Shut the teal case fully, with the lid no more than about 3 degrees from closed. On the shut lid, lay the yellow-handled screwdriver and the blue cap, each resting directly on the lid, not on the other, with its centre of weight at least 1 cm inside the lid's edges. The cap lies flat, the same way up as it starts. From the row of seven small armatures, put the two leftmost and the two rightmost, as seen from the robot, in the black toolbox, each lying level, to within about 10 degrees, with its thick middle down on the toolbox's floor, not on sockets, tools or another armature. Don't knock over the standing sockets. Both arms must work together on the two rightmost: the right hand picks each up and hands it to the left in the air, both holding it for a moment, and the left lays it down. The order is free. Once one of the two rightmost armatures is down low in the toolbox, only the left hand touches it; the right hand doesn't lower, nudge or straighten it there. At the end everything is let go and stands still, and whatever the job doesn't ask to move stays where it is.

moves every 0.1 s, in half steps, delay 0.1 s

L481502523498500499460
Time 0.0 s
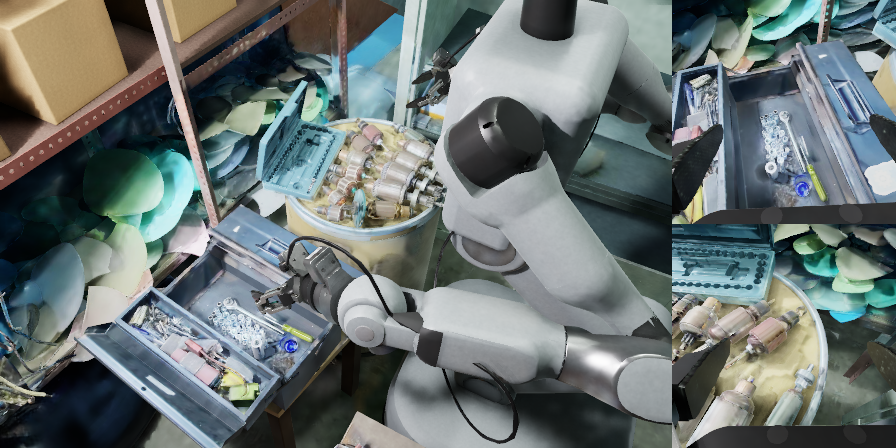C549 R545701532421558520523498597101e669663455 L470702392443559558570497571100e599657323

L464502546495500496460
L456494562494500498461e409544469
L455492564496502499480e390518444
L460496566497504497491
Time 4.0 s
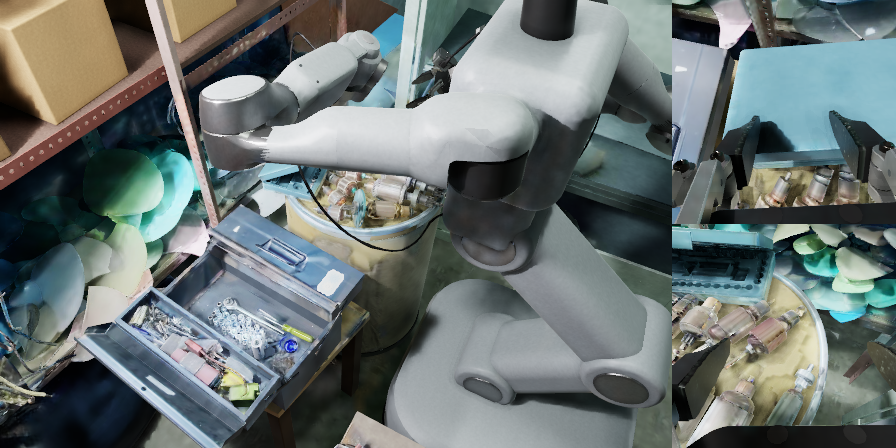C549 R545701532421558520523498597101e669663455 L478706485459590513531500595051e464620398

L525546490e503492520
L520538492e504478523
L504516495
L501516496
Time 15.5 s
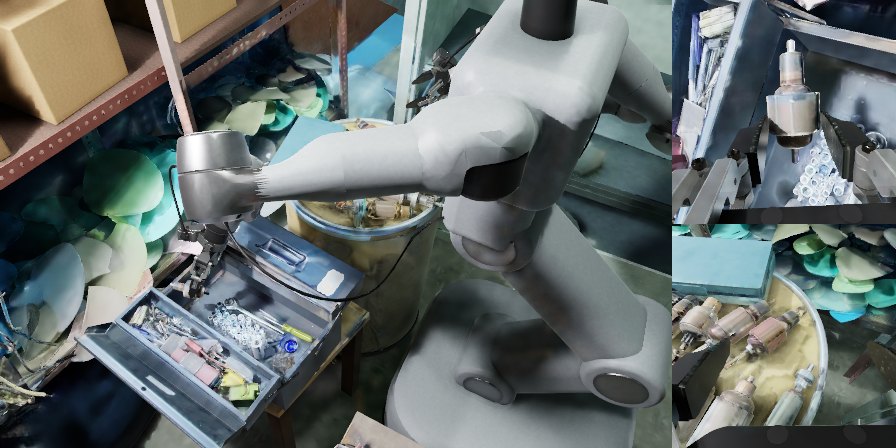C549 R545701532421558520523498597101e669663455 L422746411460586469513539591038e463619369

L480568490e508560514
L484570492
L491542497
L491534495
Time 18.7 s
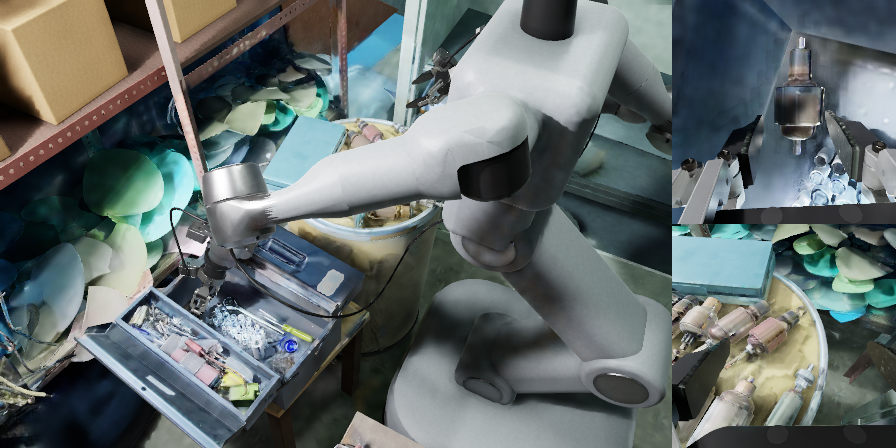C549 R545701532421558520523498597101e669663455 L418770408460585467513541590046e466638375

L539402527513506494500
L558430522517508489500e503460418
L564452517519510488500e513478413
L546478508512506492500
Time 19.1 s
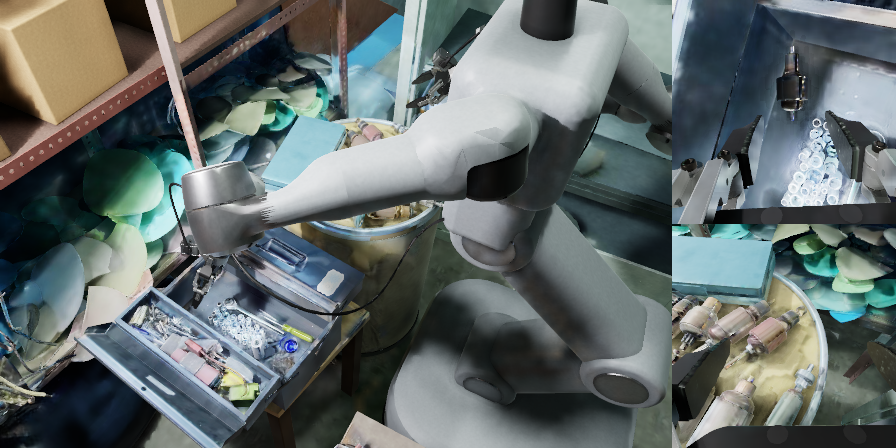C549 R545701532421558520523498597101e669663455 L424754411461589474517534593046e464627364

L549490501514506492500
L558492494521510491500
L570496477522510487500
L574498478520510486500
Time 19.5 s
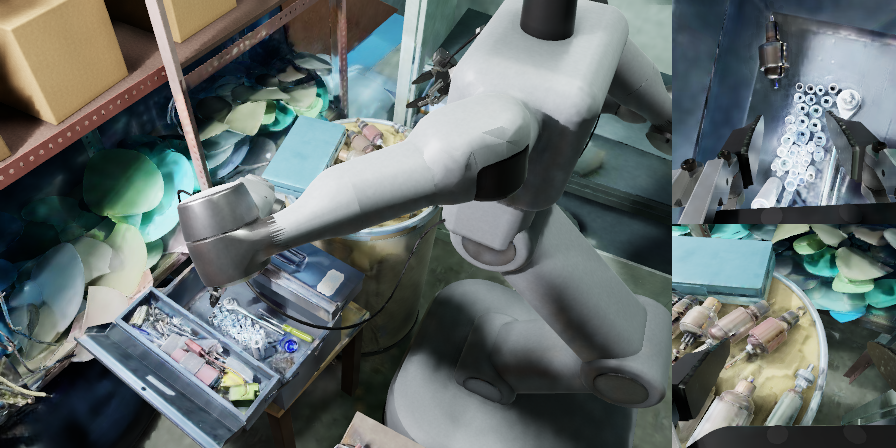C549 R545701532421558520523498597101e669663455 L436751410467594490525519595046e469624348

L572496480520510486500
L572496480522512487500e550498412
L570498477521510489500e555500414
L577502477520508486500
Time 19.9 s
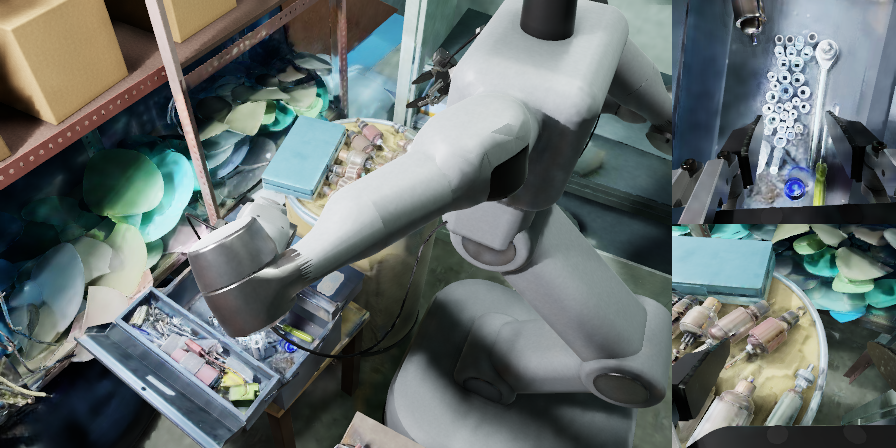C549 R545701532421558520523498597101e669663455 L448751407475597505533504594046e476621332

L575510483520510486500
L569518481519510488500
L563530481515508488500
L551532485510504491500
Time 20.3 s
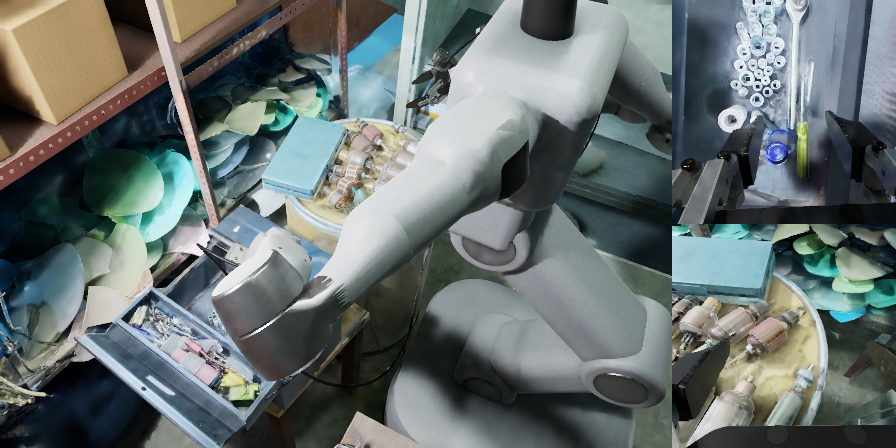C549 R545701532421558520523498597101e669663455 L464753403485596524540484590046e486620319

L536530488509504493500
L521518491504502495500e512510490
L512518490501500498500
L511516500504502500500
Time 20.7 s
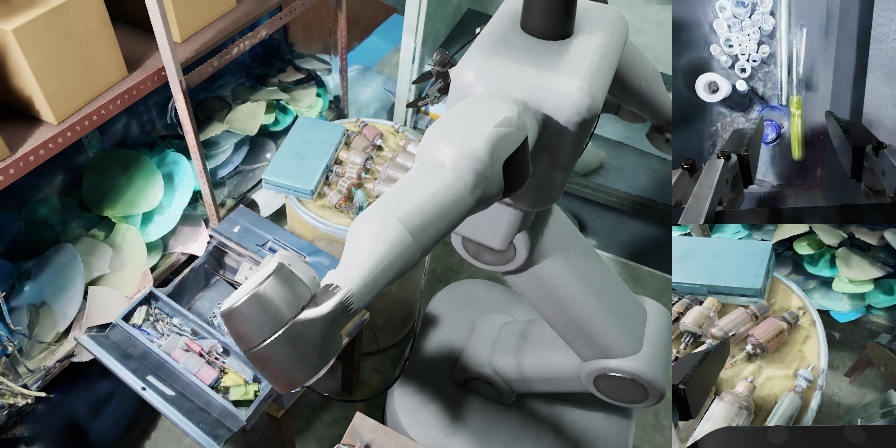C549 R545701532421558520523498597101e669663455 L470758401490595529542478588046e488621317

L514518497
L512516496501500498500
L511514498503502497500
L508512496
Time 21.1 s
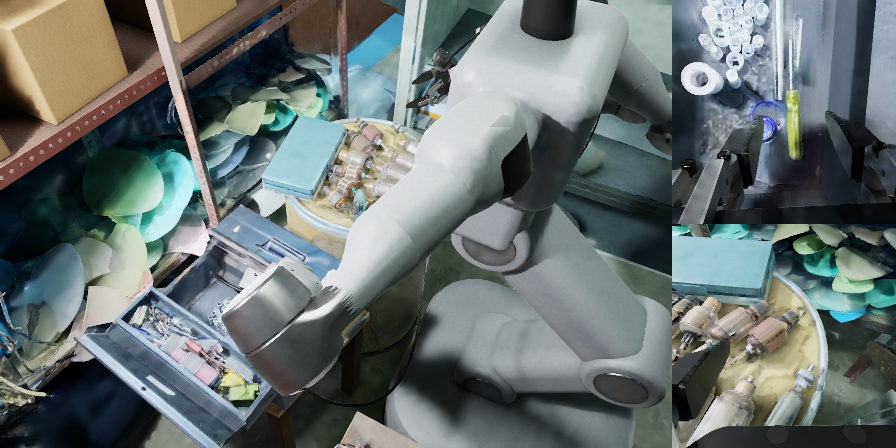C549 R545701532421558520523498597101e669663455 L473761402491594532542475587046e488623317

L507512494
L509512499501500498500
L509510499
L503506497
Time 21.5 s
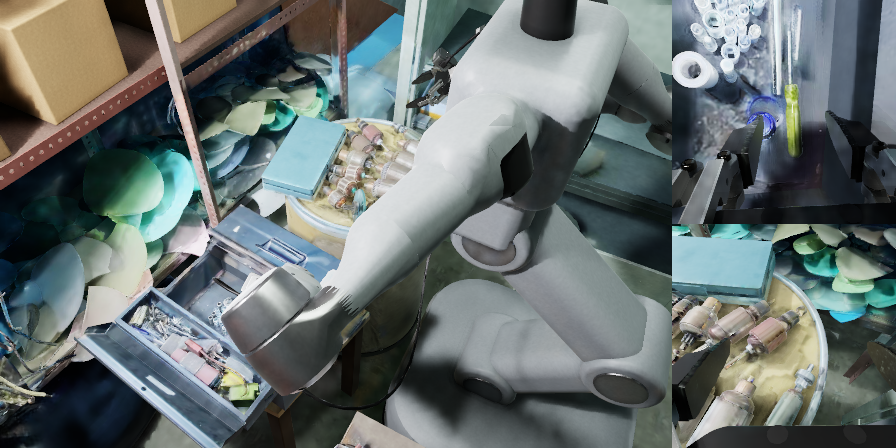C549 R545701532421558520523498597101e669663455 L474763401492594533543474587046e488623317

hold
hold
hold
L506524507503500497478
L510542512505500498478
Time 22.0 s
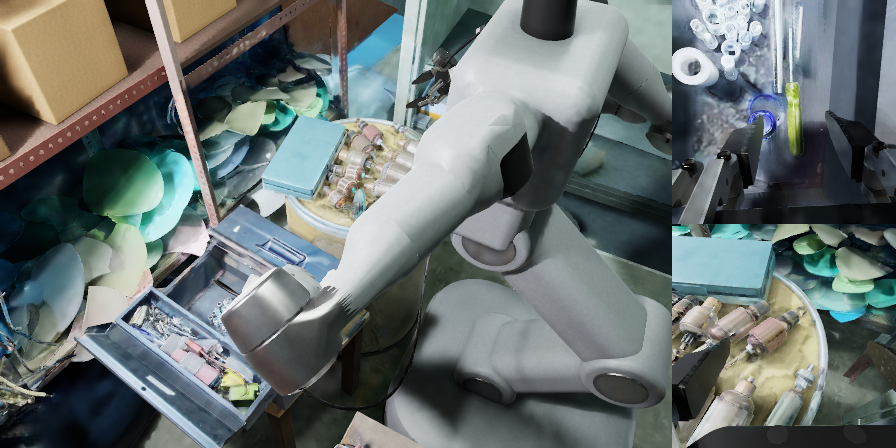C549 R545701532421558520523498597101e669663455 L474764402493594533542473586043e488624318

L509540503503500497485
L506532502
L499528504
L502526507
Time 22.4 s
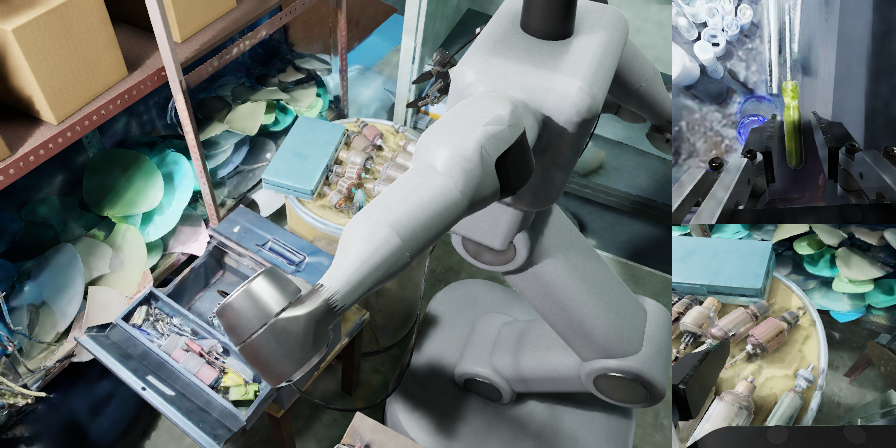C549 R545701532421558520523498597101e669663455 L476771403494593536542470586025e485628322

L500520504
L499516504
L499514504
L501510503e504512500
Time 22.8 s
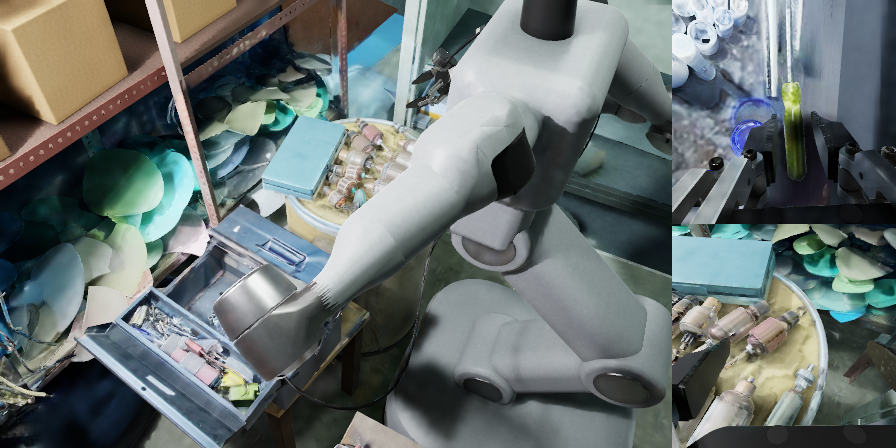C549 R545701532421558520523498597101e669663455 L476775405494593535542470586025e484631324

L499510502e504512500
L497510503
L496510505
L499504504
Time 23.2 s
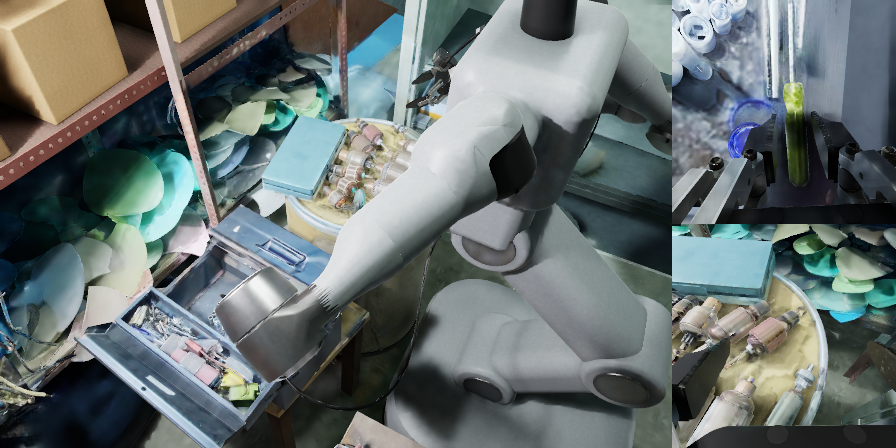C549 R545701532421558520523498597101e669663455 L476777405494593535542470586025e484633325

hold
hold
hold
L500502500500500500475
L500502500500500500475
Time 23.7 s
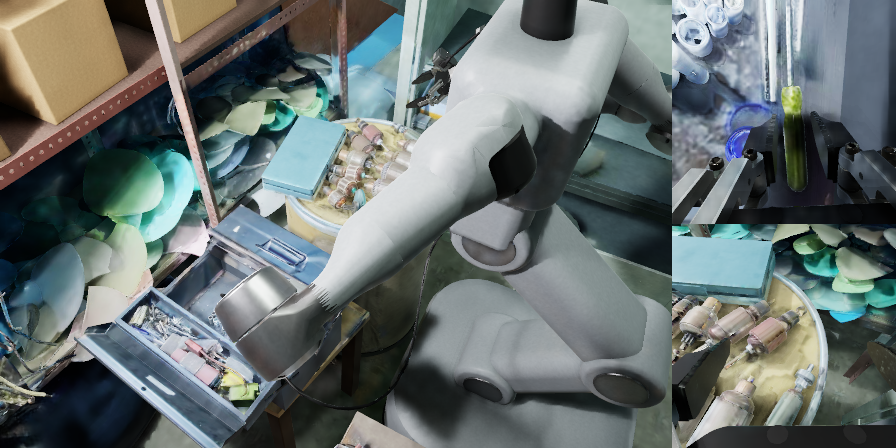C549 R545701532421558520523498597101e669663455 L475777406494593536542470585021e484633325

L500500500500500500484
L500500500500500500484
L500500500500500500484
L503462486
L505424470
L499404468
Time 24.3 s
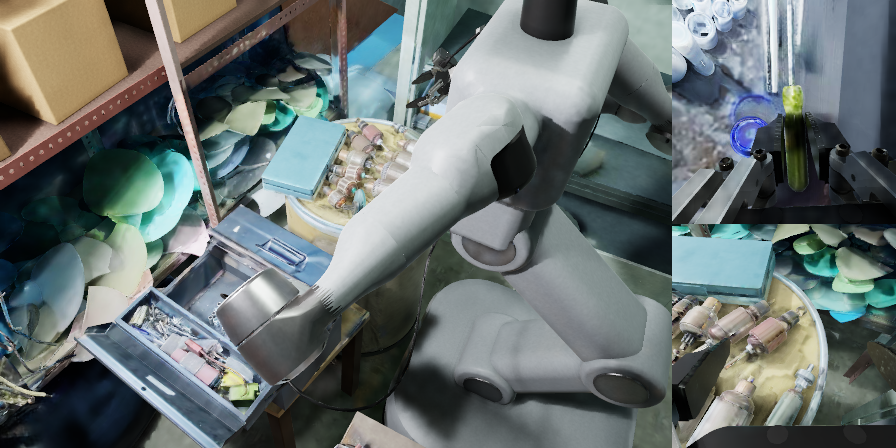C549 R545701532421558520523498597101e669663455 L476773403495594535542470586017e486630322

L501402475
L502440490
L496476505e518494485
L498494506
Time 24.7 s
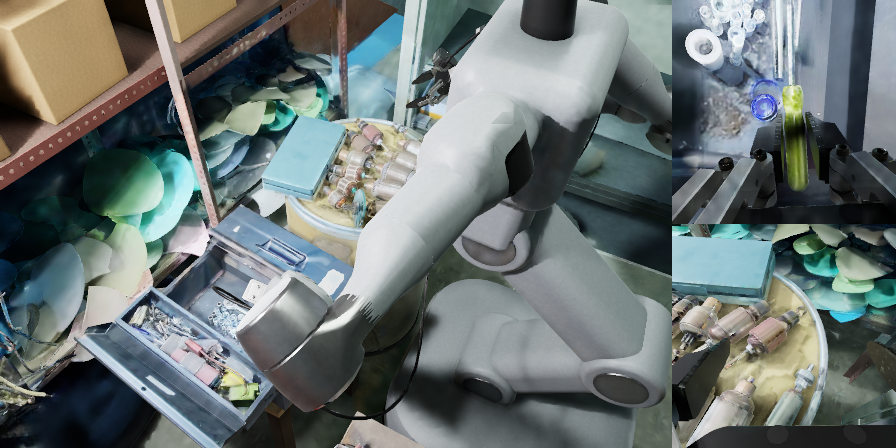C549 R545701532421558520523498597101e669663455 L477759398494593535542470586017e494621312

hold
hold
hold
hold
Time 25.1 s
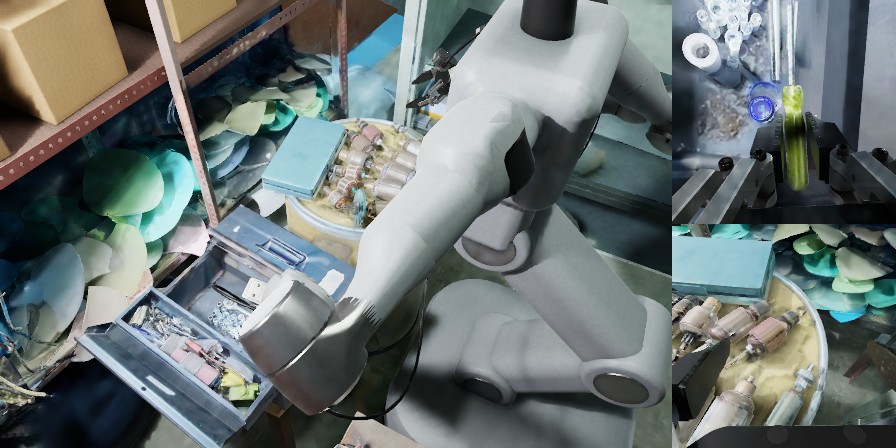C549 R545701532421558520523498597101e669663455 L477759398494593536542470586017e495620311

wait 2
L491454501
L480408501
L467382520
L472382530
L482392553500500504490
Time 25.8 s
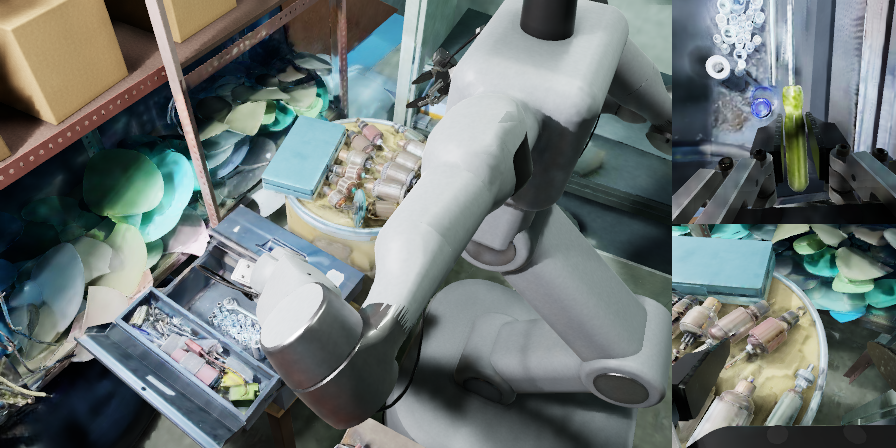C549 R545701532421558520523498597101e669663455 L474742398495594534542471586017e501615306

L487404570
L501426579500502504490
L500448570499502504490
L505460572497502501490
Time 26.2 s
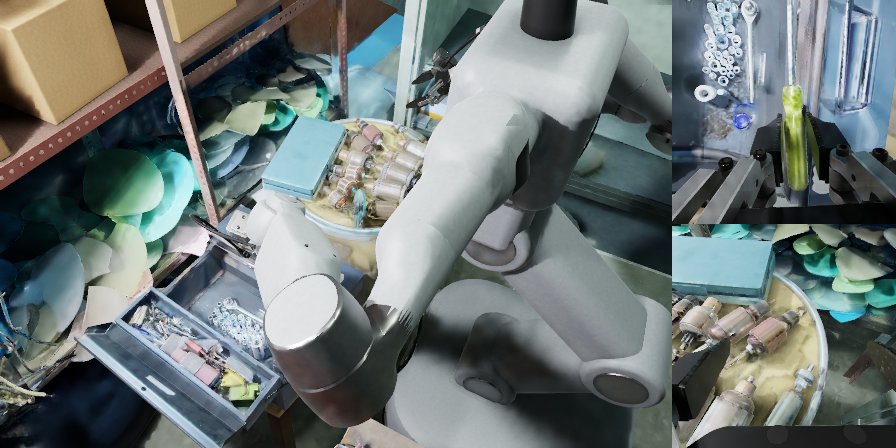C549 R545701532421558520523498597101e669663455 L472726409493594532542474587017e500615307

L501464571499502504490
L505466572499502504490e452530542
L504470570497502503490e453534547
L508476576
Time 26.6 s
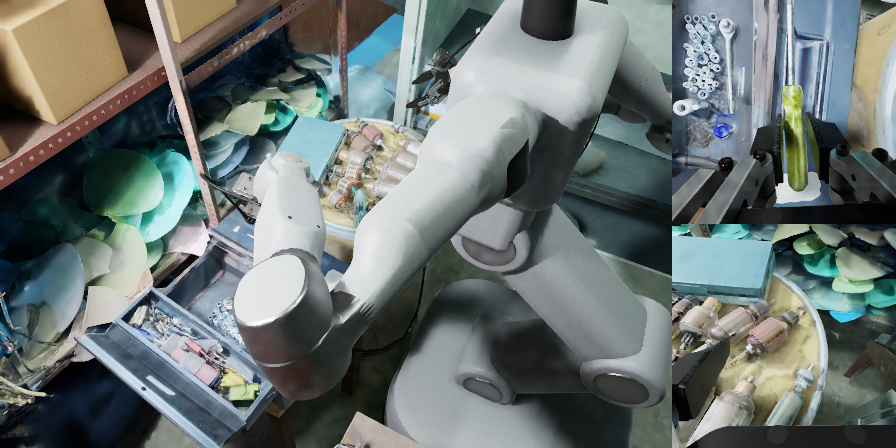C549 R545701532421558520523498597101e669663455 L473720421491595529542477588017e491618314

L507480573499500502490
L503482572497500503490
L502482575497500503490
L503484573497500503490
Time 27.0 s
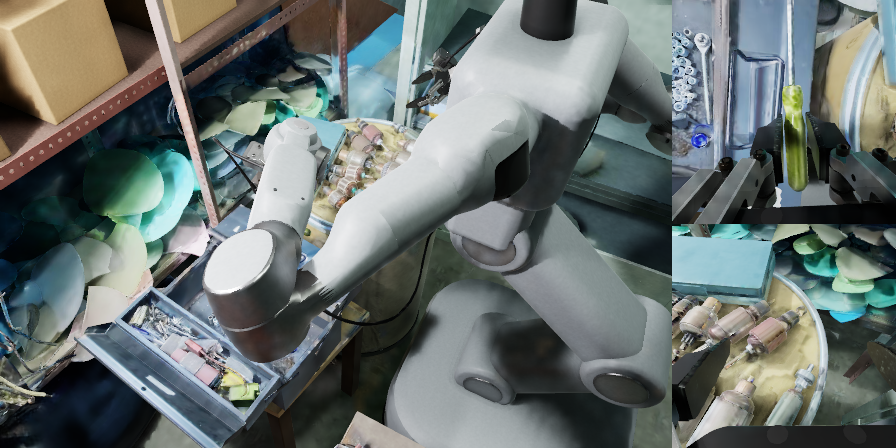C549 R545701532421558520523498597101e669663455 L475716437490596527543480588017e479624328

L503486573
L503486573497500503490e464526580
L501486571e467526584
L506486575497500501490
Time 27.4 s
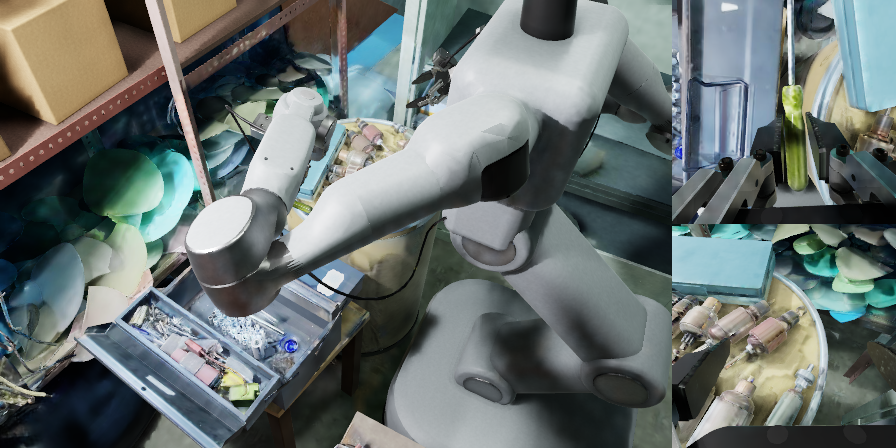C549 R545701532421558520523498597101e669663455 L476713451488596524544484588017e471628344

L503488572
L502486575497500503490
L500486570
L503486573497500501490
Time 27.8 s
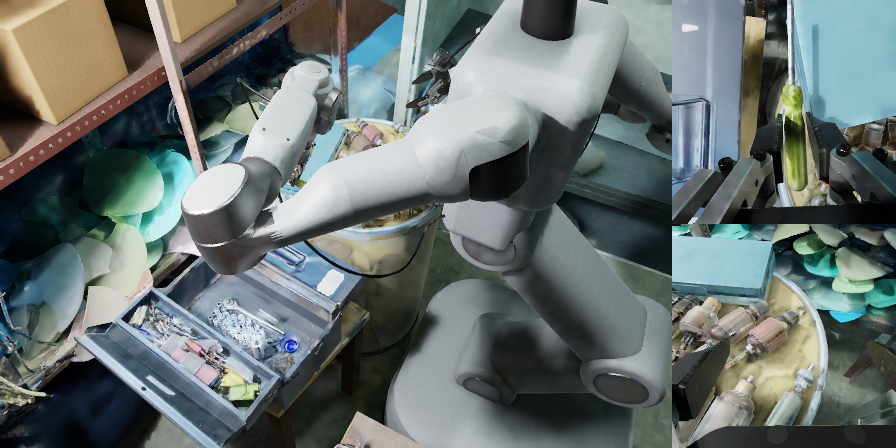C549 R545701532421558520523498597101e669663455 L477711465487597521544487589017e466630362

L500486570495500502490
L501486573
L501486573497498503490
L501496571e500482585
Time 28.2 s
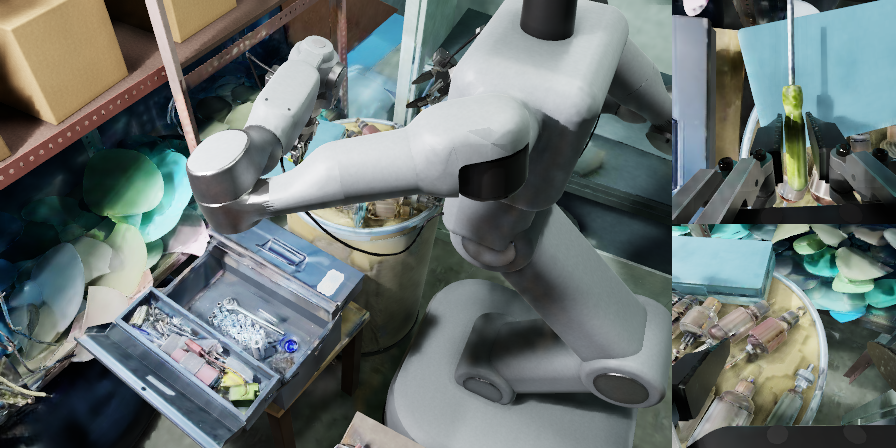C549 R545701532421558520523498597101e669663455 L478708480485597518545490589017e464630379

L505504572497500501490e504484582
L496506539
L500514530
L499522532
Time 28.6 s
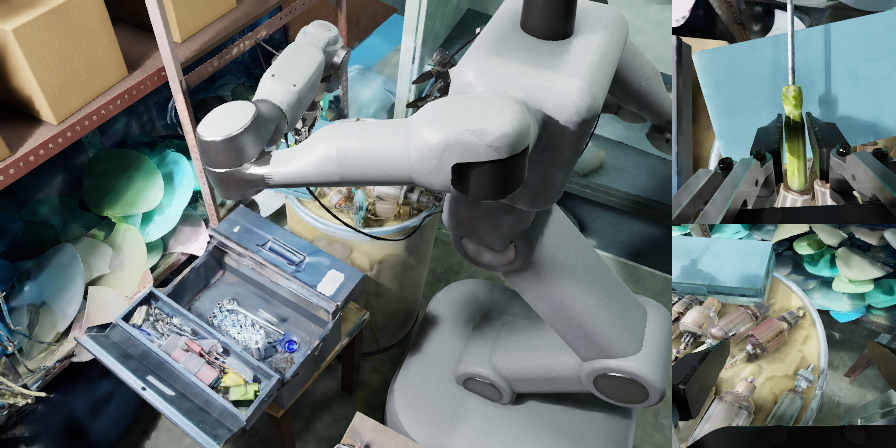C549 R545701532421558520523498597101e669663455 L479709491485597517545492589017e464629392

L506526536
L501518520
L500518511
L500520511
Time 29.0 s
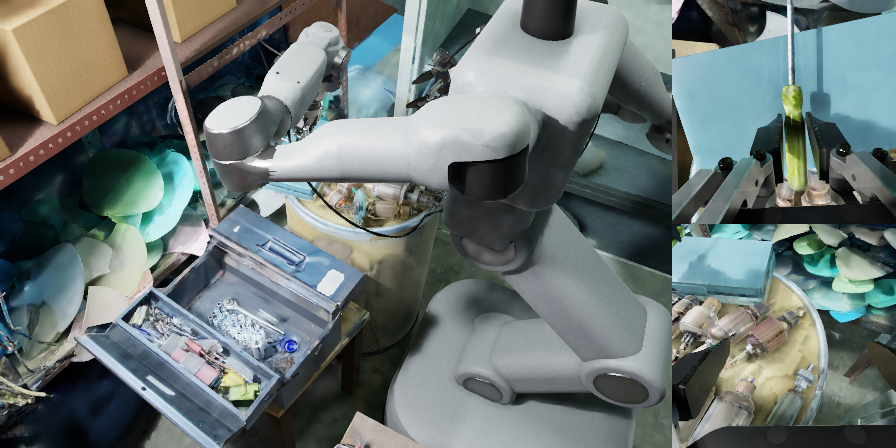C549 R545701532421558520523498597101e669663455 L480713496484597517545492589017e466630397

L504522508e503500514
L502518507e502498511
L500512506
L499510508
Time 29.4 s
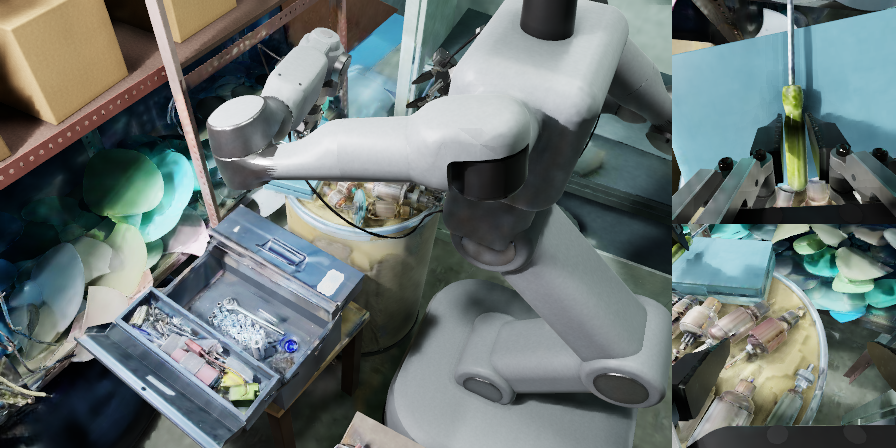C549 R545701532421558520523498597101e669663455 L480716498485597517545492589017e466631399

L500512506
L502514505
L502512505
L501506503
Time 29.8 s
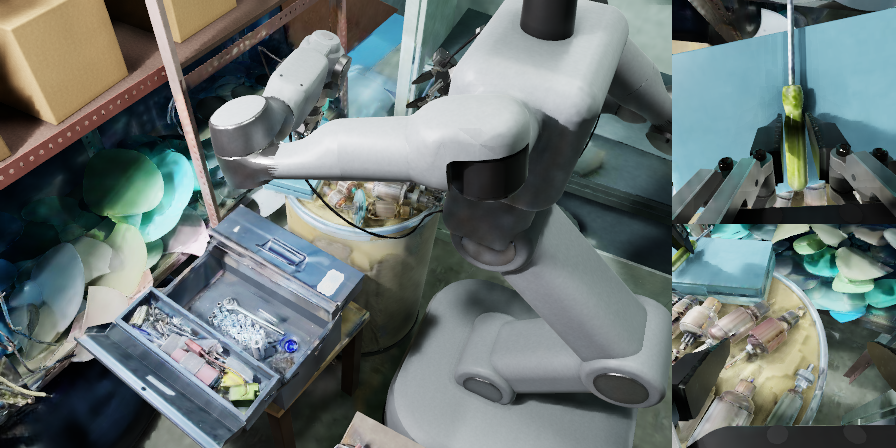C549 R545701532421558520523498597101e669663455 L480718499484597517545492589017e467632400

hold
hold
hold
L499502502500498500537
L499500502500498500537
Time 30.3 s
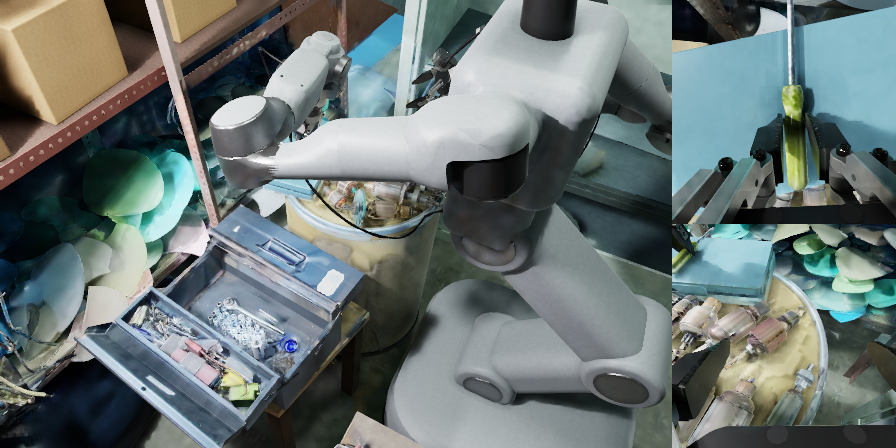C549 R545701532421558520523498597101e669663455 L480719499484597517544492589020e467632400

L502500501500500500530
L502500501500500500511
hold
hold
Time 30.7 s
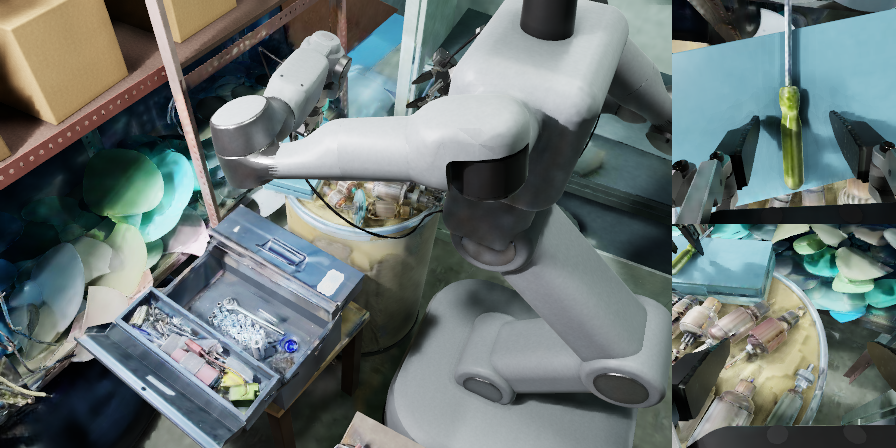C549 R545701532421558520523498597101e669663455 L480719499484597517544492589052e467632400

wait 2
L509474488500504500500
L515446476501506503500
L521456465503512503500
L529484455505516504500
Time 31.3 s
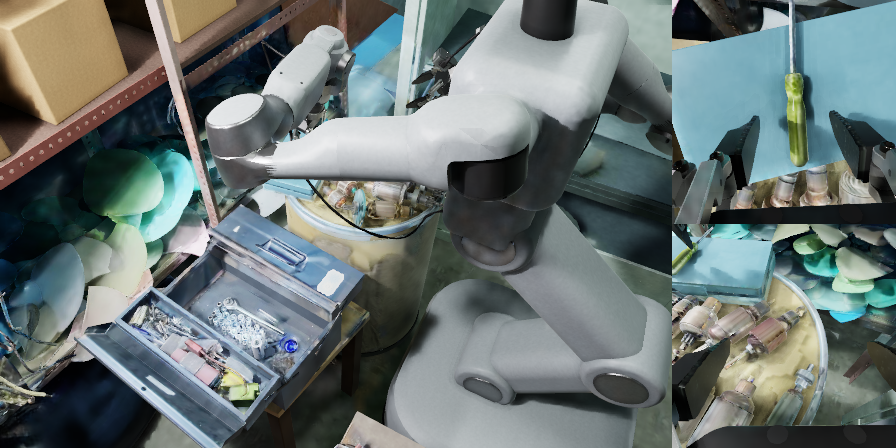C549 R545701532421558520523498597101e669663455 L481714497484597517546492589052e466630398

L533502446503518503500
L538506444504518501500
L535508445504518501500
L536508443503518503500
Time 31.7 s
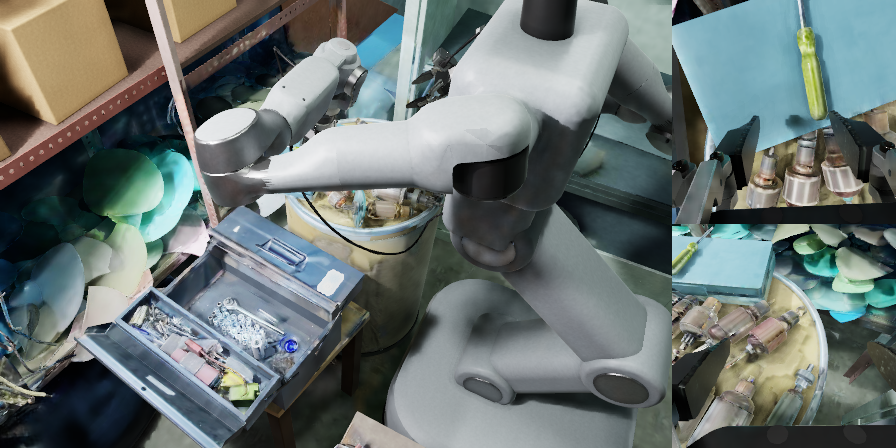C549 R545701532421558520523498597101e669663455 L487713486484596522557491582052e464628387

L538506444503518503500
L540508444504518501500e497482452
L525506467502510501500e496478475
L516502470501510503500
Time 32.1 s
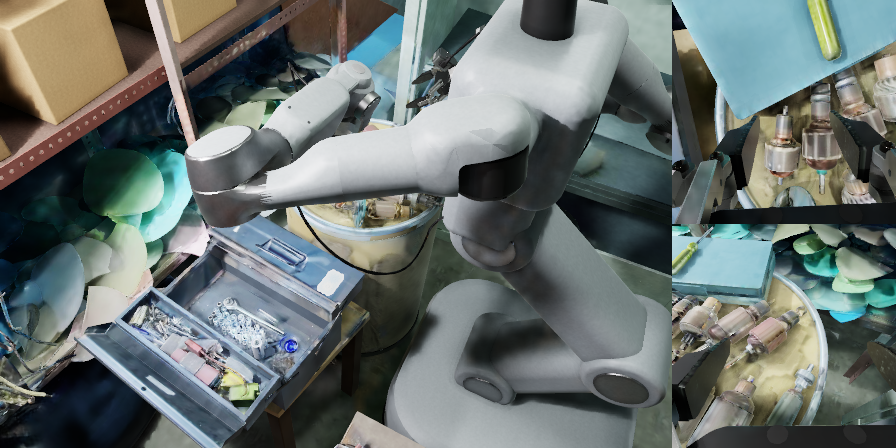C549 R545701532421558520523498597101e669663455 L494714476485595527566489575052e463627377

L518500468503512503500
L520504463501510503500
L514502480500506500500
L513502483500506500500
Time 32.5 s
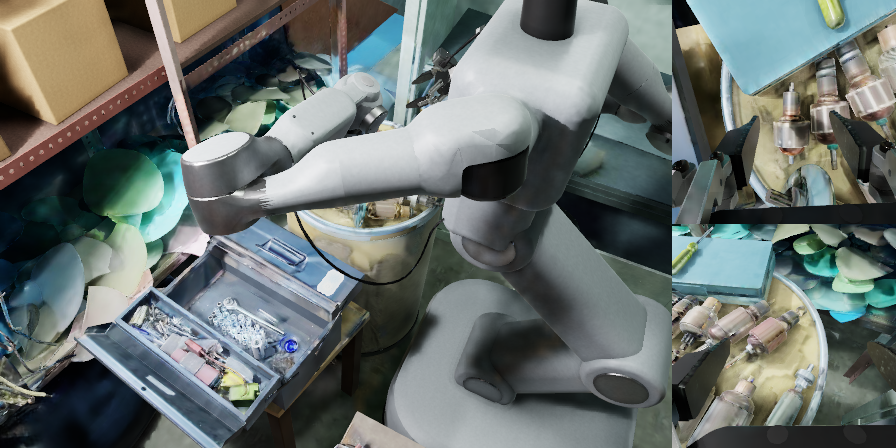C549 R545701532421558520523498597101e669663455 L497715470485594529571490570052e463625371

L511502483
L511502481500506500500
L510502485
L507502486502504501500
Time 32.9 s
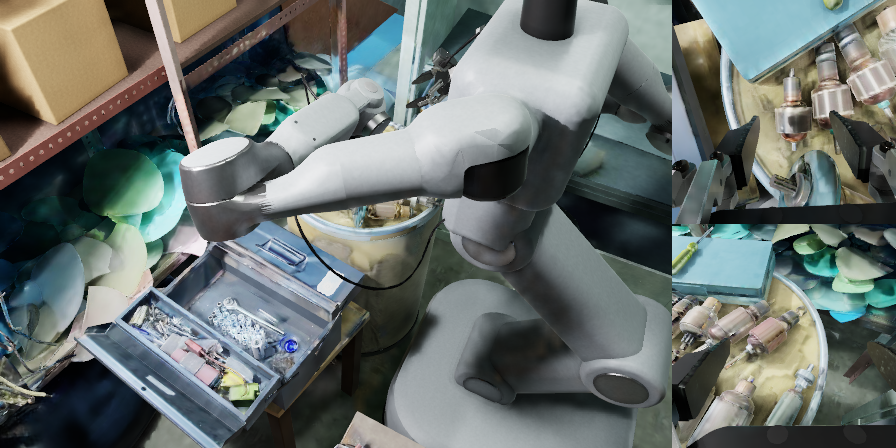C549 R545701532421558520523498597101e669663455 L499715467485594530573490567052e463625369

L509502488
L509504486500504500500e500488496
L509502488e500488496
L501500492
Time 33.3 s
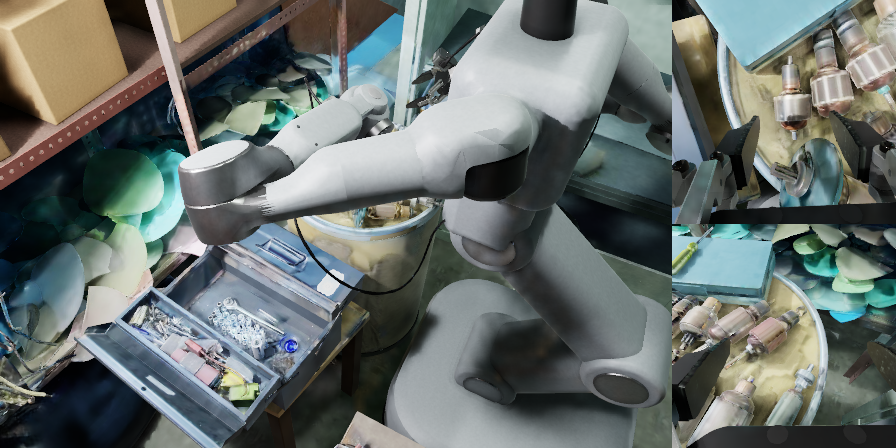C549 R545701532421558520523498597101e669663455 L501716464486594531575490565052e464625367

L499498497
hold
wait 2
L499518504
L500540506
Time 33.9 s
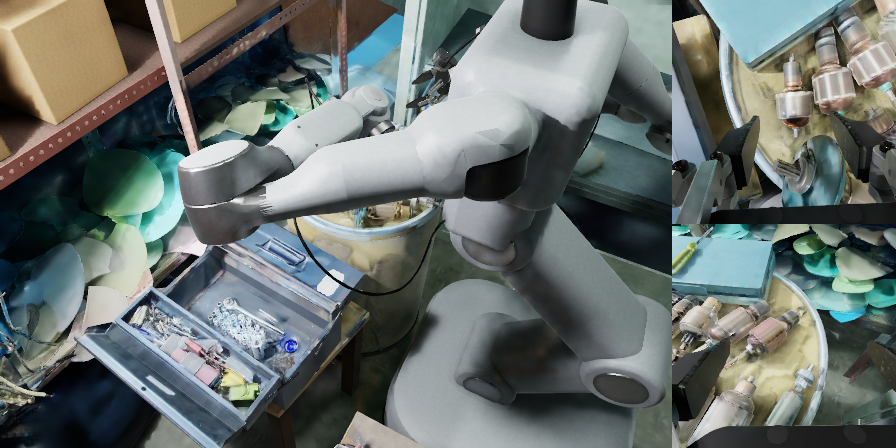C549 R545701532421558520523498597101e669663455 L501716464485594531575490565052e464624366

L500550504
L501542503498502499500
L501532503
L502520501e504520500
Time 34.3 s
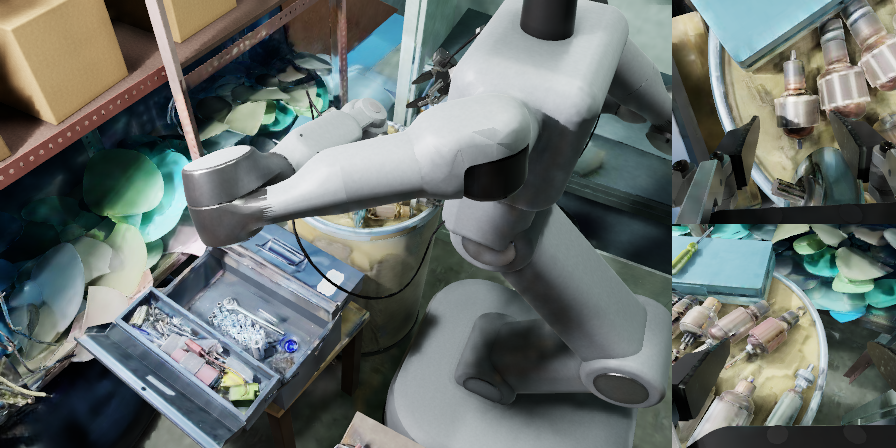C549 R545701532421558520523498597101e669663455 L500723465485594531576490564052e464627368

L502518501e505520498
L501518503
L499516502
L501516503
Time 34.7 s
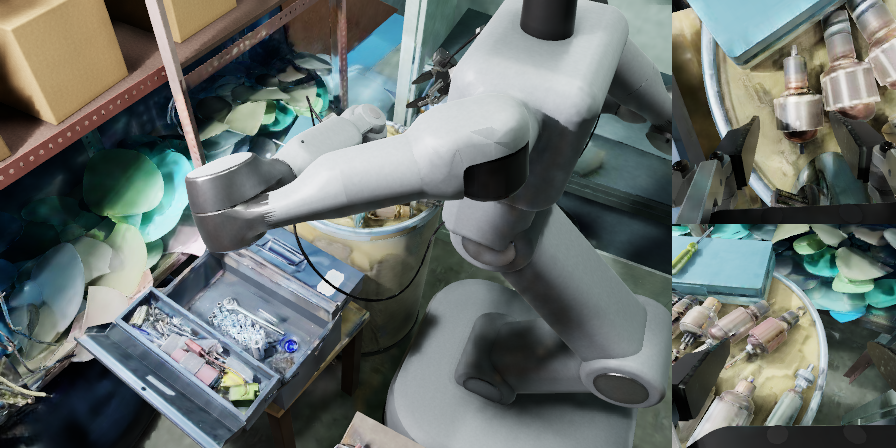C549 R545701532421558520523498597101e669663455 L500727466486594531576490564052e464631369

L501514503
L502516501
L501516503
L502510501
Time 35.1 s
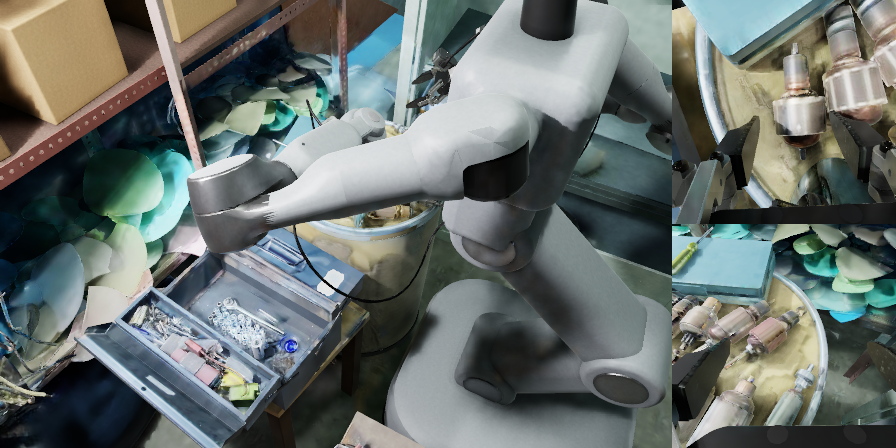C549 R545701532421558520523498597101e669663455 L500729466486594531576490564052e465632369

L502504501
hold
hold
hold
L504502501500500500460
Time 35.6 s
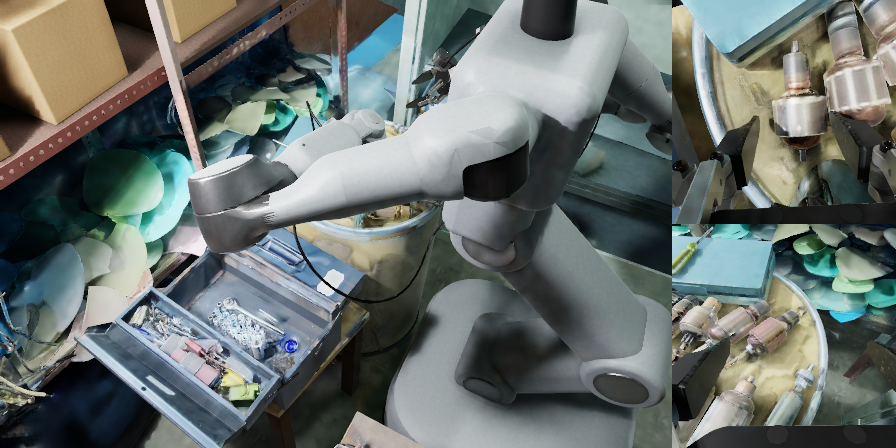C549 R545701532421558520523498597101e669663455 L500730466486594531576490564052e465633370

L505502504500500500460
L502500501500500500460
L500500500500500500462
L500472500500500500461
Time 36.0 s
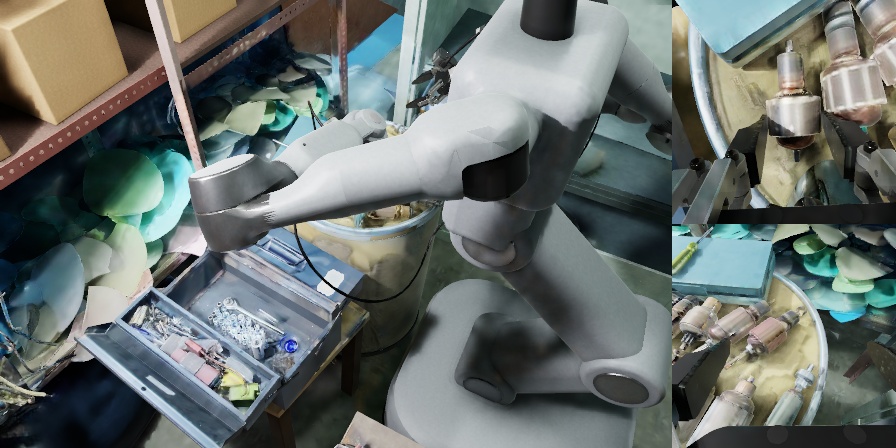C549 R545701532421558520523498597101e669663455 L501730467486594531576490564040e465632370

L500442500500500500461
L497408508
L497396508e495466485
L497432509e499484487
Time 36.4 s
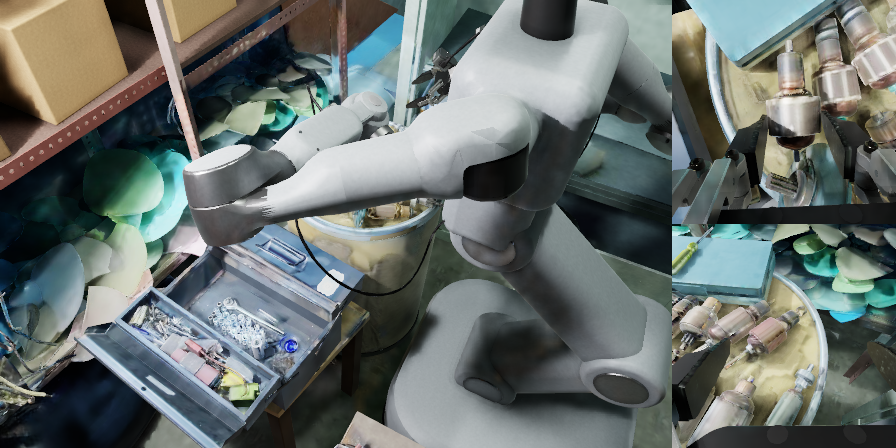C549 R545701532421558520523498597101e669663455 L501719466486595530576491565040e464628369

L499474508
hold
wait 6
L475502487501508503490
L450504473502516505490
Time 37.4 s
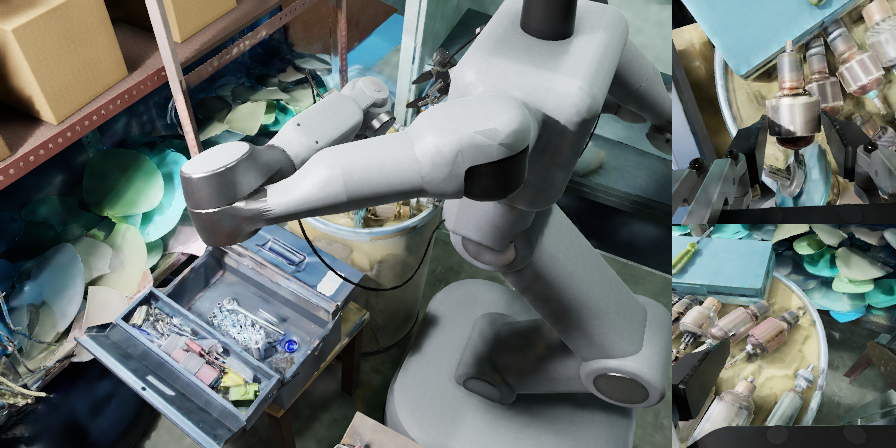C549 R545701532421558520523498597101e669663455 L501713466486594532577490563040e464626366

L435508463501516509490
L437508464499516508490
L439508464500516506490
L436508466501516509490
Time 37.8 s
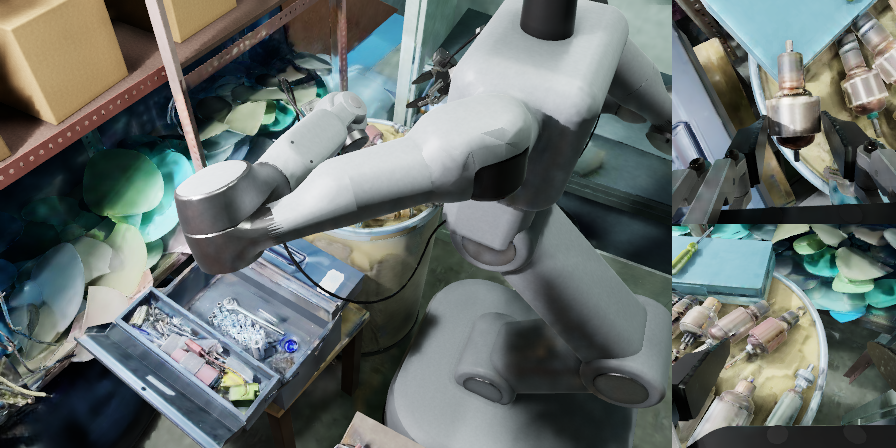C549 R545701532421558520523498597101e669663455 L491714461486593534585493553040e466622354

L437508464501514509490
L437508464500516506490
L435508463500516506490e519464456
L432508464501514509490e516460463
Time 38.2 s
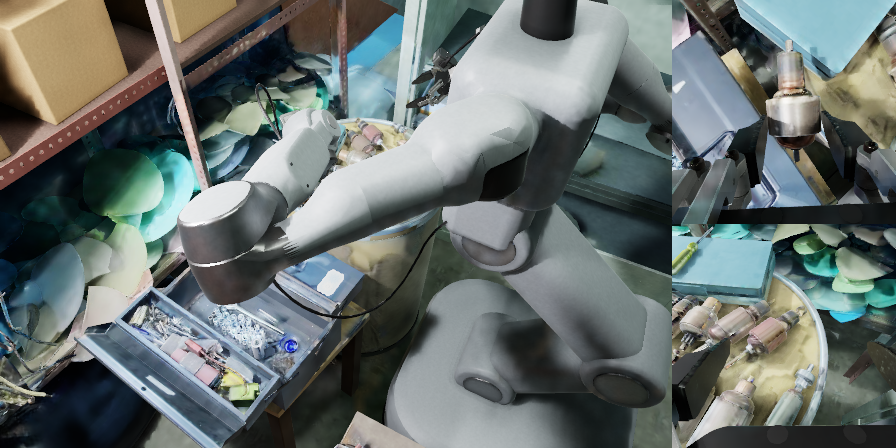C549 R545701532421558520523498597101e669663455 L477715453486592537592498539040e471618340

L435508463499516508490
L435510461499516508490
L433508462501514509490
L435508461500514506490e514466480
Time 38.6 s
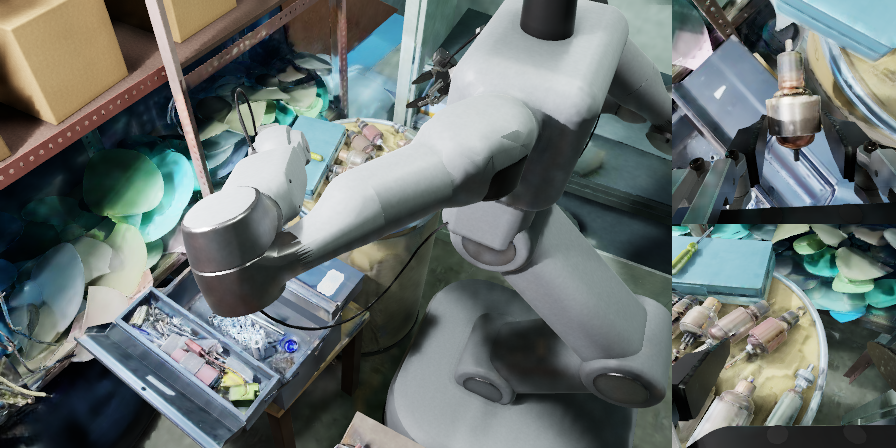C549 R545701532421558520523498597101e669663455 L465717447486590540596503527040e475612333

L435508463500516506490e509462486
L429506461501516509490
L432508460499516508490
L435510461499516508490
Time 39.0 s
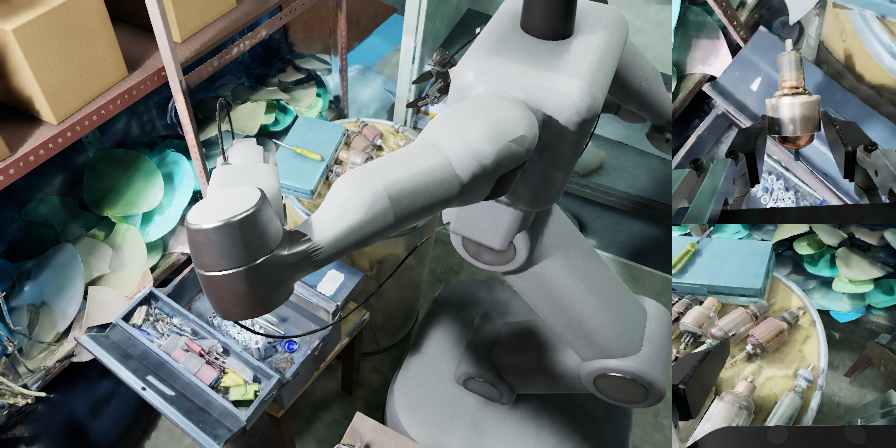C549 R545701532421558520523498597101e669663455 L453718440487590543599508513040e478607329

L432508464501514509490
L433510462502514507490
L435518463500512506490e499490504
L435526461500510506490e495494509
